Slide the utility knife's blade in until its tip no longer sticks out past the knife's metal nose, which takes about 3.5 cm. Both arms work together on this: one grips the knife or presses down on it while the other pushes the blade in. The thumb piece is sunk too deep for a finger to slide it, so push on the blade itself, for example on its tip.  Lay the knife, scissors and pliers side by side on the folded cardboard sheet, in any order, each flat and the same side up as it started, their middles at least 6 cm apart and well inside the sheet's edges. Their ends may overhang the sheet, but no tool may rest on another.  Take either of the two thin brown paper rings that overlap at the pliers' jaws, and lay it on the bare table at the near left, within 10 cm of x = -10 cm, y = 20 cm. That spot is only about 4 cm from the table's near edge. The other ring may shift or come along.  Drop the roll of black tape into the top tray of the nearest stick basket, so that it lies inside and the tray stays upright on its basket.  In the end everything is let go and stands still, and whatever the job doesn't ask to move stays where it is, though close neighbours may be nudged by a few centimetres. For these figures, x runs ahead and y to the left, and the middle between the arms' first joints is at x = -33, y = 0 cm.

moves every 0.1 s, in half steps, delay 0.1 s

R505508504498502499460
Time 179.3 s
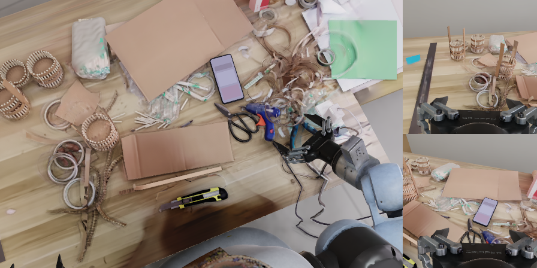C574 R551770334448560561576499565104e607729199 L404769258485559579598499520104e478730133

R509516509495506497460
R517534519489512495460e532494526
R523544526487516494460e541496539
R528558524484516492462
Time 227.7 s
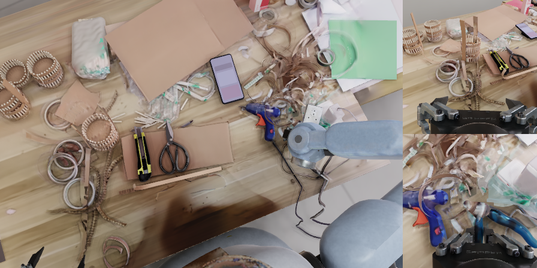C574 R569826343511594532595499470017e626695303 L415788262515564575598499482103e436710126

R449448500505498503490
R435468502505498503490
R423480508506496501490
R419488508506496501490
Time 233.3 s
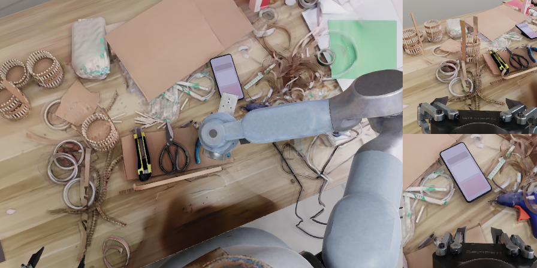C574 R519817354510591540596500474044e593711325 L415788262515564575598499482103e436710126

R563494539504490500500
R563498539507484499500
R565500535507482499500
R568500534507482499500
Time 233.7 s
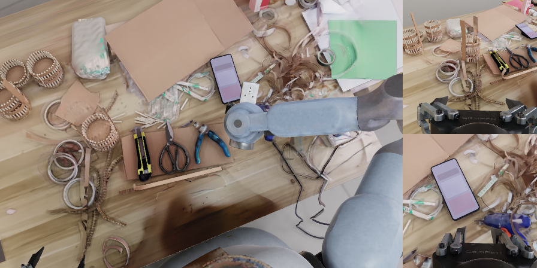C574 R530815363506590544598502483044e605705320 L415788262515564575598499482103e436710126

R567500536507480499500
R568502534507480499500
R571502536507482499500e554478457
R572504539507482499500e549480457
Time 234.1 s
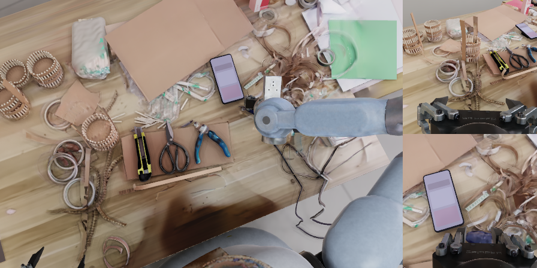C574 R542815370498587549600503498044e615698314 L415788262515564575598499482103e436710126

R573506537507482499500
R573504537507482499500
R576504536507482499500
R578506537508482497500
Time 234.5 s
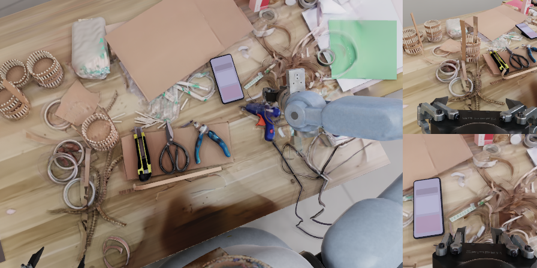C574 R553815378489584554599504513044e624693307 L415788262515564575598499482103e436710126

R580506538506484496500
R578506537505484498500
R579504539508482497500
R581506538508482497500
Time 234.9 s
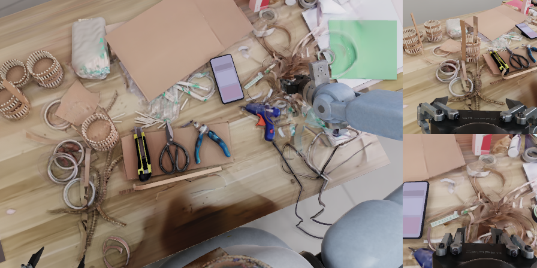C574 R565814386481581556596504528044e628689302 L415788262515564575598499482103e436710126

R581506538508482497500
R582504541508484497500
R583506539506486496500
R583508539505488498500
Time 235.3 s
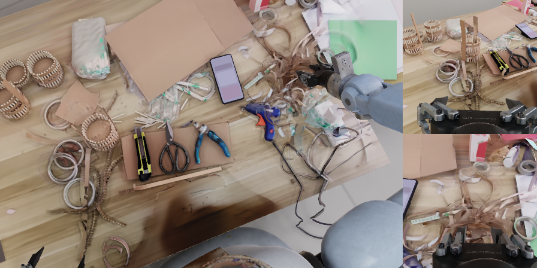C574 R577815393472577557591502542044e629688300 L415788262515564575598499482103e436710126

R582512537504494497500e502516496
R572514530e499518497
R552512520
R543510516
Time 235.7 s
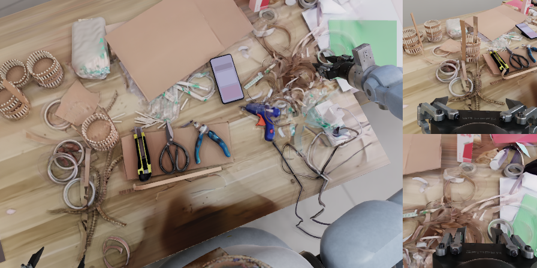C574 R590816400470576557589501546044e629690300 L415788262515564575598499482103e436710126

R535508514
R533508514
R528508511
R525506507
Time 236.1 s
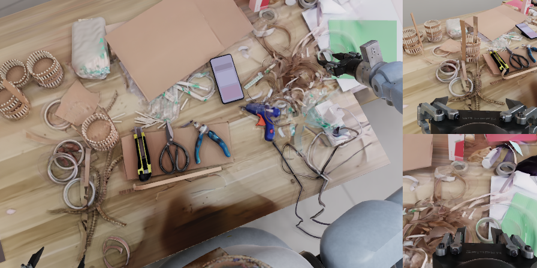C574 R595817403470576557589501546044e628691301 L415788262515564575598499482103e436710126

R520506505
R518506504
R516506503
R519506502
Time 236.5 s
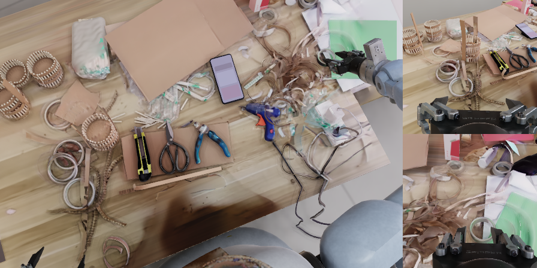C574 R598818404470576557589500546044e628692301 L415788262515564575598499482103e436710126

R519506502
R514506502
R509504500
R506504496
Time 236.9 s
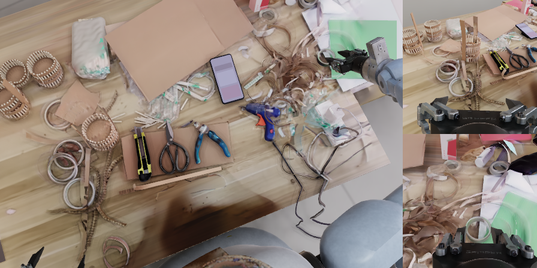C574 R600818405470576558589500546044e627693302 L415788262515564575598499482103e436710126

R506504496
R506504496
R505502498
R505502498
R504502500
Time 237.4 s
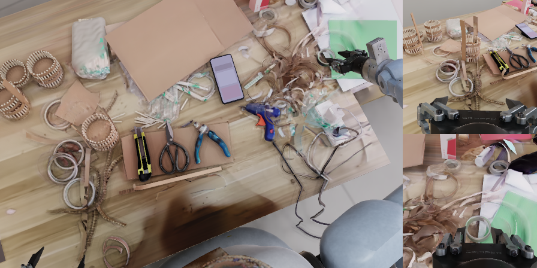C574 R600819405470576557589500546044e627693302 L415788262515564575598499482103e436710126

hold
hold
hold
hold
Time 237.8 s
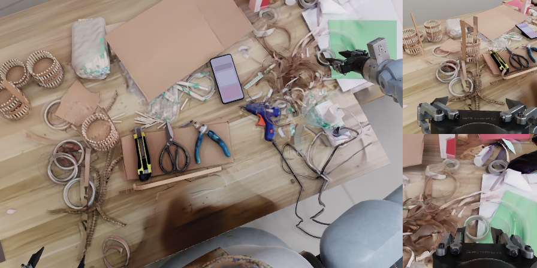C574 R601819405471576558589500545044e627693302 L415788262515564575598499482103e436710126

R496514505500498500529
R493526510500498500529
R492532512500500500520
R498528514500502500505
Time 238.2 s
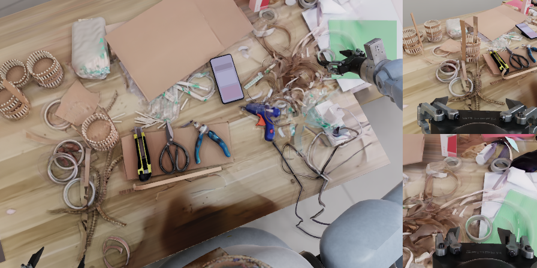C574 R599822406470576557589501546070e626696304 L415788262515564575598499482103e436710126

R498524513
R500518509
R501514507
R501512507
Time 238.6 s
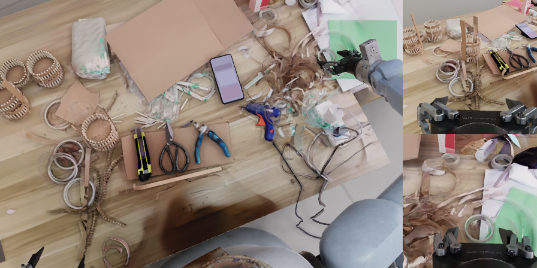C574 R598827408470577557589501546072e623700306 L415788262515564575598499482103e436710126

R499510506
R499510506
R497510505
R497510505
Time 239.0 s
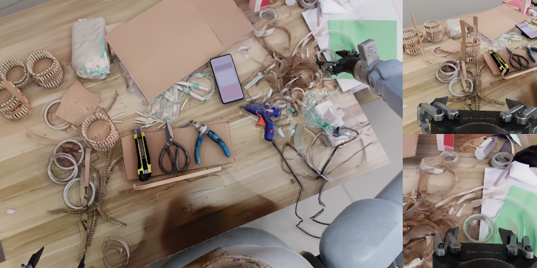C574 R598829409470577557589501545072e621702307 L415788262515564575598499482103e436710126

R501506503
hold
hold
hold
